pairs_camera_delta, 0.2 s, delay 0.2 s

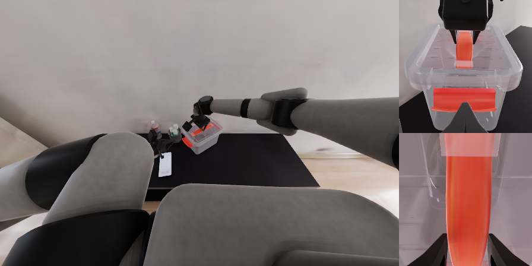R 15 -31 688, 14 58 80, -60 -60 53, 30. L -140 44 592, 79 -37 49, 60 57 -55, 0. Base. Camera 623, 0 -70 -72

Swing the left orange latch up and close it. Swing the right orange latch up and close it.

R: position x=+0 y=+3 z=+4 rotation rx=-0.6 ry=+1.5 rz=-1.3 grip=-30 | base forward=+0 left=+0 turn_left=+0.0
